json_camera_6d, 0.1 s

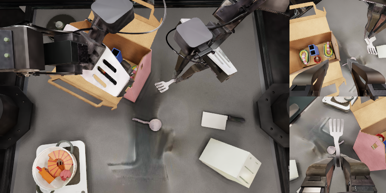R 76 -43 486, -50 58 64, -57 -78 25, 5. L -52 -64 441, 39 -6 92, 73 64 -26, 37. Camera 698, -1 -24 -97
{"right": {"position": [0.076, -0.043, 0.486], "rotation": [-0.645, 0.241, -0.725, -0.575, -0.778, 0.253], "gripper": 0.005}, "left": {"position": [-0.052, -0.064, 0.441], "rotation": [0.571, -0.768, -0.289, 0.725, 0.637, -0.261], "gripper": 0.037}}

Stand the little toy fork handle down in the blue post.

{"right": {"position": [0.069, -0.054, 0.474], "rotation": [-0.612, 0.217, -0.760, -0.584, -0.773, 0.249], "gripper": 0.000}, "left": {"position": [-0.043, -0.051, 0.422], "rotation": [0.574, -0.722, -0.385, 0.679, 0.683, -0.268], "gripper": 0.038}}
